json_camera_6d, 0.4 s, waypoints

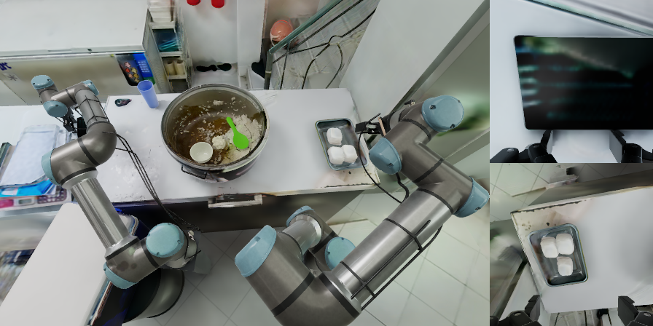R 427 -104 814, 3 0 100, -100 -9 3, 87. L -927 -195 1313, -14 51 85, 34 83 -45, 67. Camera 1090, 2 -47 -88
{"right": {"position": [0.427, -0.104, 0.814], "rotation": [-0.091, 0.996, 0.001, -0.995, -0.091, 0.031], "gripper": 0.087}, "left": {"position": [-0.927, -0.195, 1.313], "rotation": [0.929, -0.227, 0.293, 0.342, 0.827, -0.446], "gripper": 0.067}}

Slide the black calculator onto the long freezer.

{"right": {"position": [0.427, -0.104, 0.814], "rotation": [-0.091, 0.996, 0.001, -0.995, -0.091, 0.031], "gripper": 0.087}, "left": {"position": [-0.896, -0.208, 1.316], "rotation": [0.942, -0.205, 0.267, 0.309, 0.841, -0.444], "gripper": 0.066}}
